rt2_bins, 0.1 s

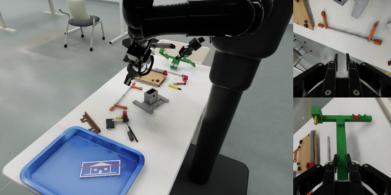R 389 -380 69, 61 38 -69, -12 -82 -56, 23. L 435 131 155, 58 -28 -77, -12 90 -42, 21. Camera -76 807 677, 41 -69 -60, -86 -52 1

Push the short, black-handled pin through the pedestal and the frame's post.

0 128 128 133 128 128 128 255 128 128 128 128 128 128 195
